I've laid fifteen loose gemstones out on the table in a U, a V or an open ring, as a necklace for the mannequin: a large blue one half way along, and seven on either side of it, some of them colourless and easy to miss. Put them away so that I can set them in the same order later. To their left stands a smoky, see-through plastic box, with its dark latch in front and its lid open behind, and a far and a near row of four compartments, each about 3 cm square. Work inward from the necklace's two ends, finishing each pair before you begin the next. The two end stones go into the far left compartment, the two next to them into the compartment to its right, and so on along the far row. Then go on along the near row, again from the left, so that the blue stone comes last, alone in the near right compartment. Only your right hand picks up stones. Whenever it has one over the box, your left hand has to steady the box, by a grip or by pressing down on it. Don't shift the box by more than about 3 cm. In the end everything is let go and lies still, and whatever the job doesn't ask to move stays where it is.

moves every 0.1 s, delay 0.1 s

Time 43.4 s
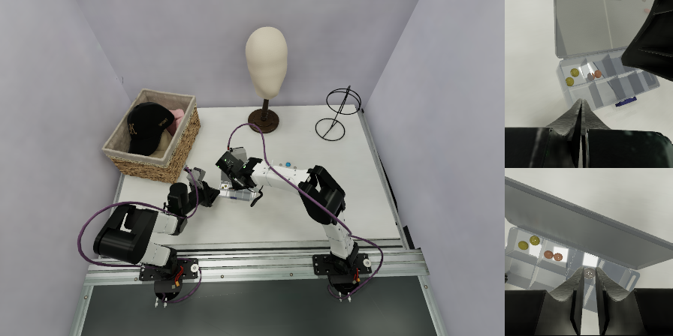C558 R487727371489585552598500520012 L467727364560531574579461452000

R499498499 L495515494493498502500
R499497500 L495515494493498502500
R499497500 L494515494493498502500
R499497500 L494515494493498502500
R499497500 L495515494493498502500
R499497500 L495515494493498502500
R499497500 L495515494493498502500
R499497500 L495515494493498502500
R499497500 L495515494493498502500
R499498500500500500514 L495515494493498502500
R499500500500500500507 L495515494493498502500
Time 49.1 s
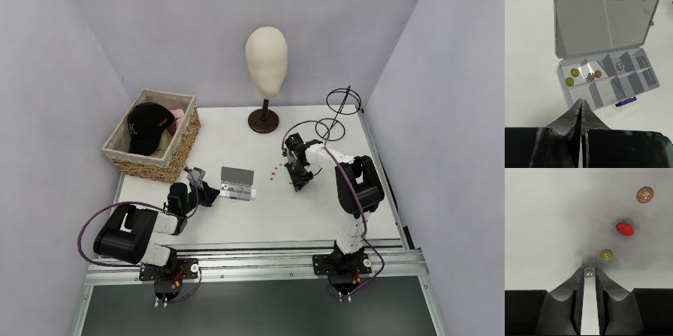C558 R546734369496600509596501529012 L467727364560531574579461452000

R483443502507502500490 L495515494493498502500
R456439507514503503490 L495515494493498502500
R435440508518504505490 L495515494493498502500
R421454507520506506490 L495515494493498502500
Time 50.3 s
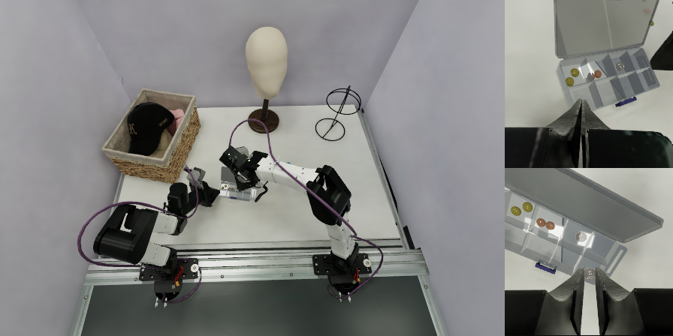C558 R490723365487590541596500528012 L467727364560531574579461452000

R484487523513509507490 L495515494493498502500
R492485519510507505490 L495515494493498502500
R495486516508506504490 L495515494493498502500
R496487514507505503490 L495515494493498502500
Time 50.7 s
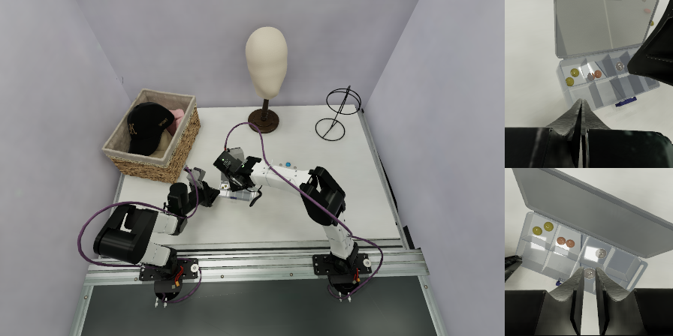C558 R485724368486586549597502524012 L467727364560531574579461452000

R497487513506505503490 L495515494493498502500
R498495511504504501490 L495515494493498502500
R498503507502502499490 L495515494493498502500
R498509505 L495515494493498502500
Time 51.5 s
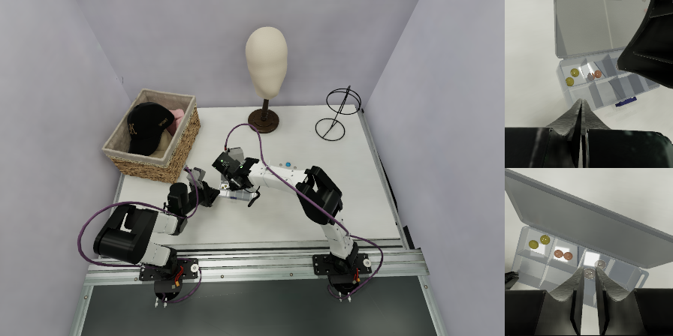C558 R485726370489585552598500520012 L467727364560531574579461452000

L495515494493498502500
L495515494493498502500
L495515494493498502500
L495515494493498502500
L495515494493498502500
L495515494493498502500
L495515494493498502500
L495515494493498502500
L495515494493498502500
L495515494493498502500
L495515494493498502500
R499502500500500500514 L495515494493498502500
R499504500500500500508 L495515494493498502500
R499490500500500500506 L494515494493498502500
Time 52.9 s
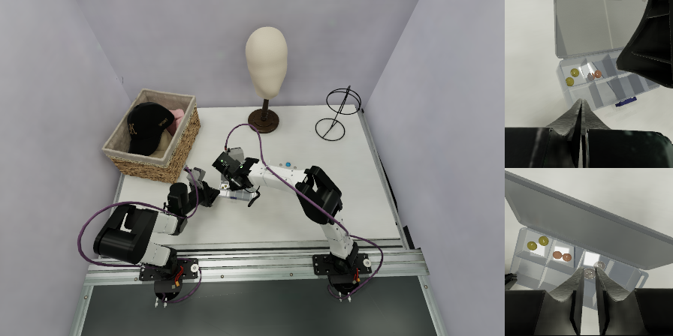C558 R485727370489585552598500520017 L467727364560531574579461452000

R499476500 L494515494493498502500
R512464498496501499500 L495515494493498502500
R526458495492501498500 L495515494493498502500
R555469491486502496505 L495515494493498502500
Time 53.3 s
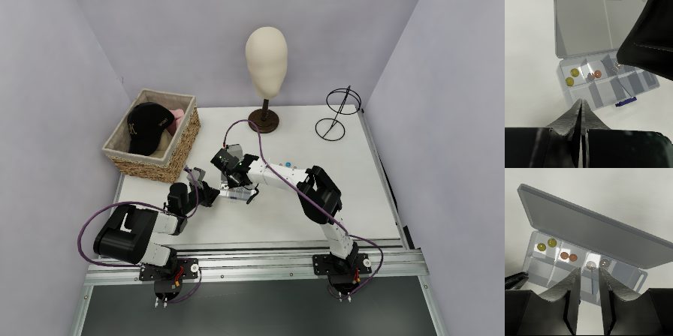C558 R484722372489585552598501520019 L467727364560531574579461452000

R576476487482502496505 L495515494493498502500
R583482499479501496505 L495515494493498502500
R584491509476500496500 L495515494493498502500
R564515519474499496500 L495515494493498502500
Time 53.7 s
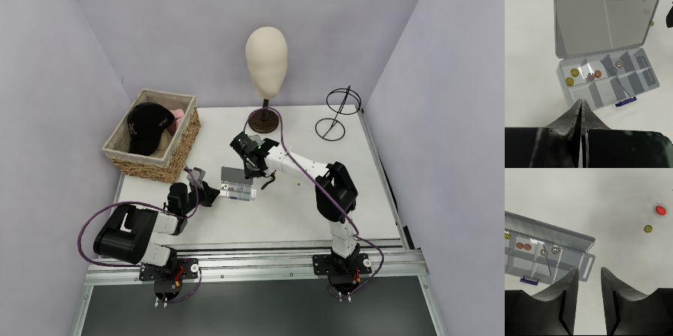C558 R504715376494591540599501512024 L467727364560531574579461452000

R546535522474497496500 L495515494493498502500
R521547509475495497500 L495515494493498502500
R507551492476494497500 L495515494493498502500
R499531481483494499500 L495515494493498502500
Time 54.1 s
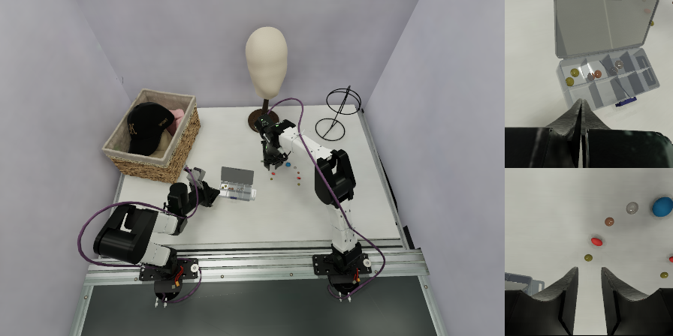C558 R520724388500598521600499507024 L467727364560531574579461452000

R496509483490495501500 L495515494493498502500
R497495488495496502500 L495515494493498502500
R497492490497497502500 L495515494493498502500
R498493491497498501500 L495515494493498502500
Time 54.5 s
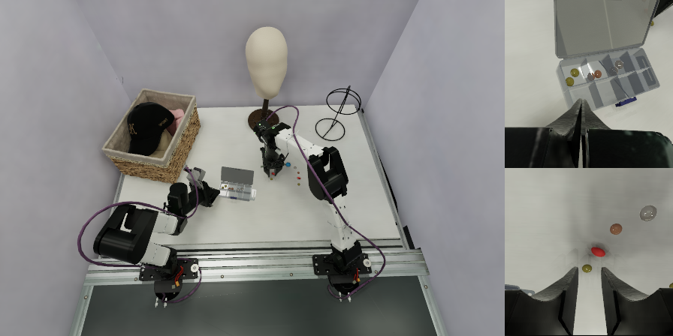C558 R520731386501599512600498510024 L467727364560531574579461452000

R498493491497498501500 L495515494493498502500
R498499492498498501500 L494515494493498502500
R498506494 L494515494493498502500
R498510496 L495515494493498502500
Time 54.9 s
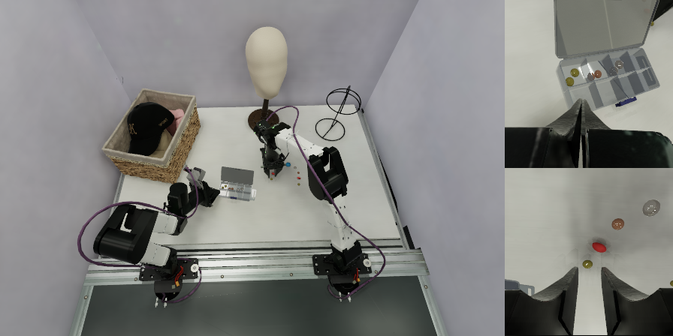C558 R520731384500600510599499511024 L467727364560531574579461452000

R499513496 L495515494493498502500
R499513496 L495515494493498502500
R499512496 L495515494493498502500
R499509497 L495515494493498502500
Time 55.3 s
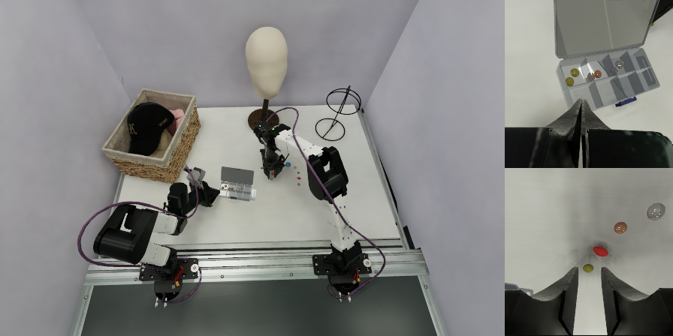C558 R520732384499599510599500511024 L467727364560531574579461452000

R499508496 L495515494493498502500
R500507495 L495515494493498502500
R500507495 L495515494493498502500
R500507495 L495515494493498502500
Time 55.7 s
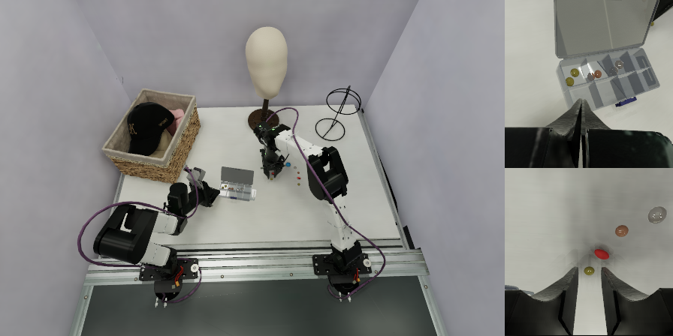C558 R520733385499599511599500511024 L467727364560531574579461452000

R500505496 L495515494493498502500
R499502498 L495515494493498502500
R499502499 L495515494493498502500
R499502499 L495515494493498502500
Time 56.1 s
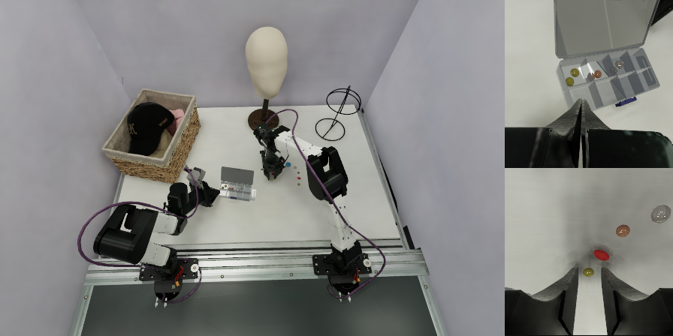C558 R520734384499600510599500512024 L467727364560531574579461452000

R499502499 L495515494493498502500
R499502499 L495515494493498502500
R499502499 L494515494493498502500
R499502499 L494515494493498502500
L495515494493498502500
R499502499 L495515494493498502500
L495515494493498502500
L495515494493498502500
L495515494493498502500
L495515494493498502500
L495515494493498502500
R500503499499500500476 L495515494493498502500
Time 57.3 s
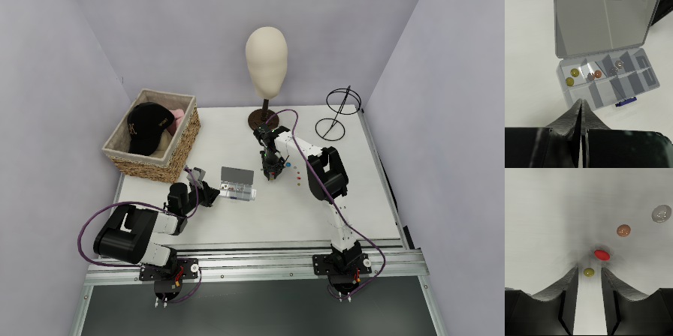C558 R520734384499599510599500512024 L467727364560531574579461452000

R500505499499500500476 L495515494493498502500
R502505499499500499484 L495515494493498502500
R506506500499501498492 L495515494493498502500
R507491500499501498492 L495515494493498502500
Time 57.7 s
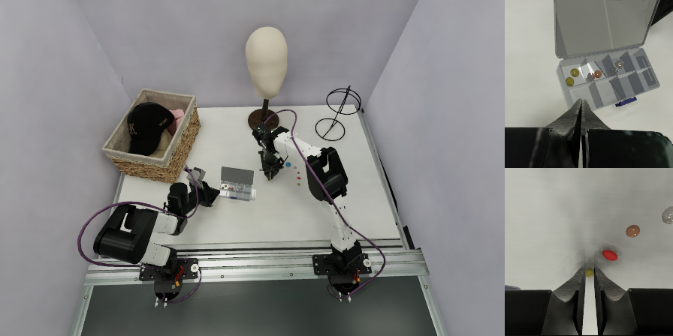C558 R518734383498599511599501513010 L467727364560531574579461452000

R507477500499501498492 L495515494493498502500
R502459497504500499492 L495515494493498502500
R497442497510500501492 L495515494493498502500
R475435491520499504492 L494515494493498502500
R457431485528499507492 L494515494493498502500
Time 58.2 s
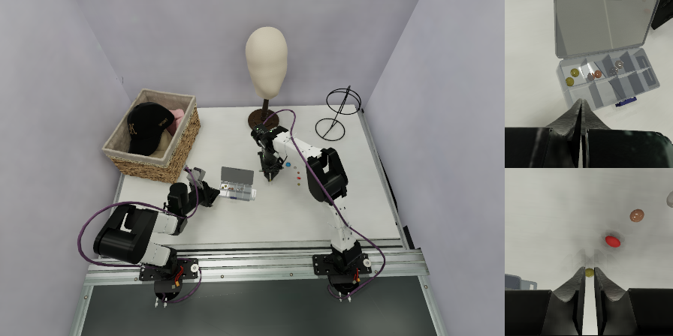C558 R517730381498599511599500515010 L467727364560531574579461452000

R445450478532500508492 L495515494493498502500
R438474479533501509492 L495515494493498502500
R454498493530504508492 L495515494493498502500
R471509508529506508492 L495515494493498502500
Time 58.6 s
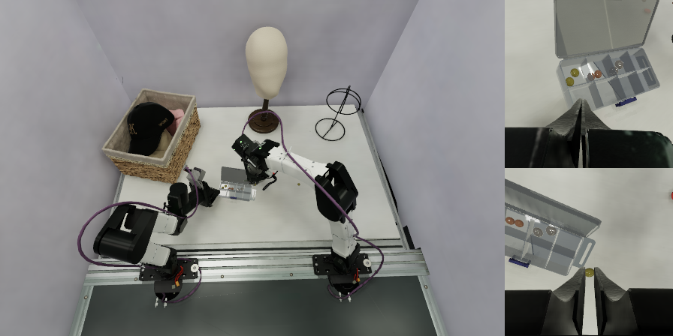C558 R499720367490594533597502525010 L467727364560531574579461452000

R487500522523508508492 L495515494493498502500
R495483531519509508492 L495515494493498502500
R500500500500500500492 L495515494493498502500
R500500500 L495515494493498502500
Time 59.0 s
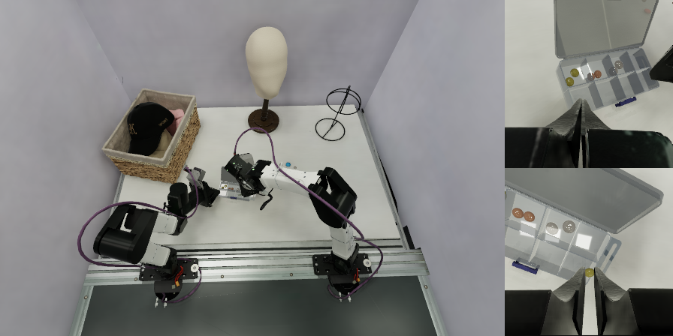C558 R495728363489590543596499526010 L467727364560531574579461452000

R502500496 L495515494493498502500
R503500498 L495515494493498502500
R503500498 L495515494493498502500
R504500499 L495515494493498502500
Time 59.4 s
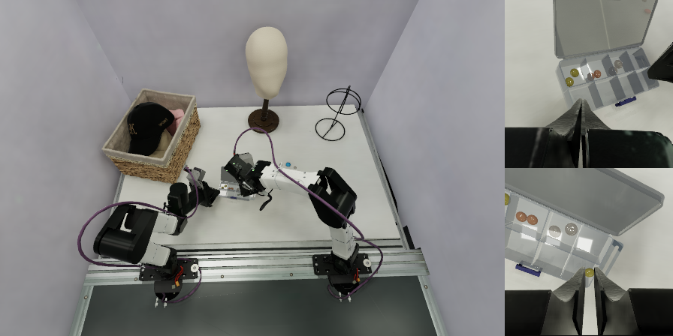C558 R495728363488589544596500527010 L467727364560531574579461452000

R504500499 L495515494493498502500
R504500499 L495515494493498502500
R504500499 L495515494493498502500
R504500499 L495515494493498502500
R504500499 L495515494493498502500
R504500500 L495515494493498502500
R503499501 L495515494493498502500
R502499502 L494515494493498502500
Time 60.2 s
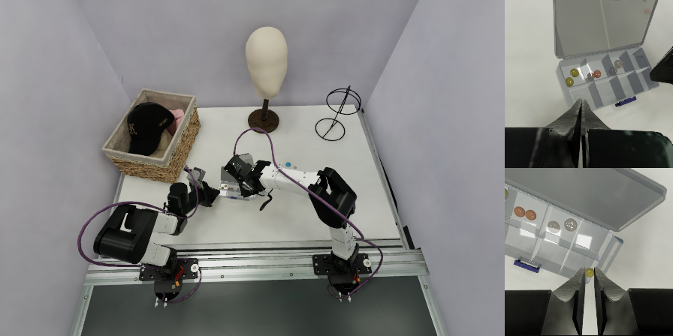C558 R495728362489590542596499527010 L467727364560531574579461452000

R500499503 L494515494493498502500
R499499504 L495515494493498502500
R499499504 L495515493493499502500
R499499503 L495515493493499502500
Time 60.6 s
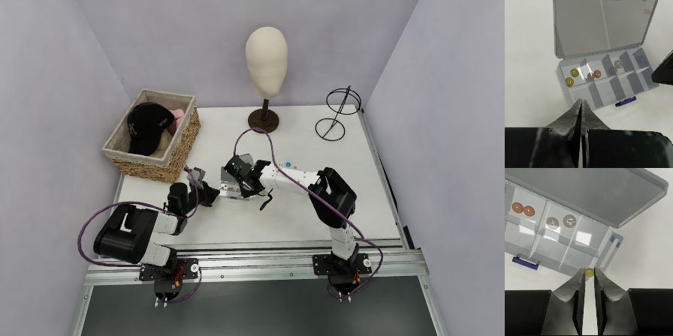C558 R496728361489591541596499527010 L467727364560531574579461452000

R499499503 L495515494493498502500
R499488504509504503492 L496515493493499502500
R499477504515508505492 L495515493492499502500
R499470505515508505492 L495515494493498502500
R500464504512506505492 L496515493493499502500
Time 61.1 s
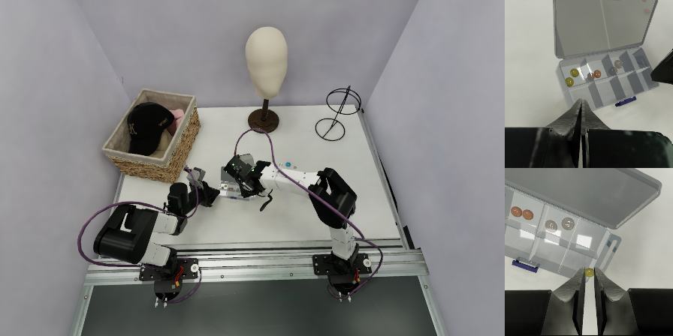C558 R496727361491589544597498524010 L467727364560531574579461452000

R497464506509504506492 L495515493493499502500
R498468506507503505492 L495515494493498502500
R494476523507502505492 L496515493493499502500
R491482540507501505492 L495515493493499502500
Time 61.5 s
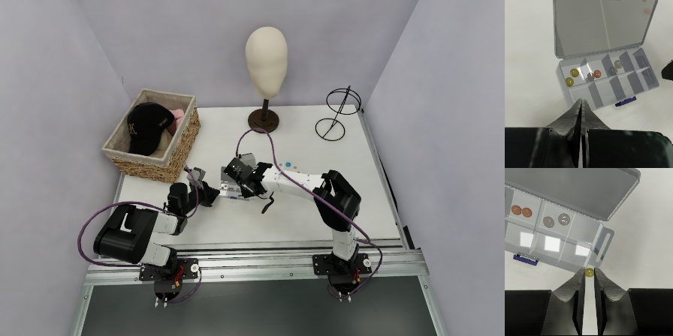C558 R497724361493588548598497521010 L467727364560531574579461452000

R490484539507501505492 L495515493493499502500
R493491529505500504492 L496515493493499502500
R495494513504498502492 L496515493493499502500
R492490506504497503492 L495515493493499502500
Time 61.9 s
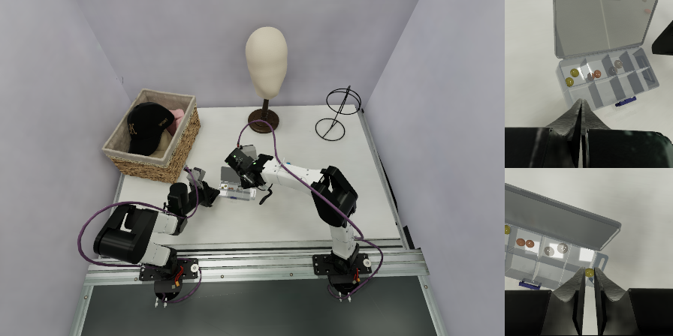C558 R497722370493586550599498517010 L467727364560531574579461452000

R490489505504497504492 L495515493493499502500
R490489505504497504492 L496515493493499502500
R490497505504498504492 L496515493493499502500
R491506504504498504492 L496515493493499502500
